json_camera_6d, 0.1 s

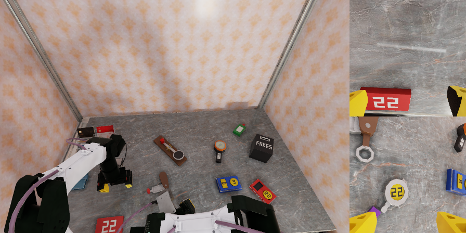R 22 342 643, 28 0 96, 78 -59 -22, 58. L -236 293 716, 4 81 58, 98 -15 14, 76. Camera 800, -1 -69 -72
{"right": {"position": [0.022, 0.342, 0.643], "rotation": [-0.565, -0.809, 0.165, 0.777, -0.588, -0.222], "gripper": 0.058}, "left": {"position": [-0.236, 0.293, 0.716], "rotation": [-0.200, -0.567, 0.799, 0.979, -0.149, 0.140], "gripper": 0.076}}

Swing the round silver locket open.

{"right": {"position": [0.024, 0.345, 0.657], "rotation": [-0.388, -0.921, 0.026, 0.875, -0.377, -0.304], "gripper": 0.059}, "left": {"position": [-0.236, 0.293, 0.716], "rotation": [-0.200, -0.567, 0.799, 0.979, -0.149, 0.139], "gripper": 0.076}}
